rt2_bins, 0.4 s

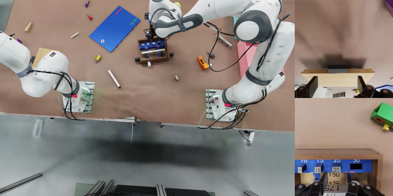R 394 -12 93, -1 0 -100, 20 -98 0, 35. L 224 920 86, -10 -70 -71, 99 -13 0, 73. Camera -246 9 1035, 22 1 -98, 6 -100 0

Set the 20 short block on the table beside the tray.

0 128 128 117 129 130 128 151 128 128 128 128 128 128 33
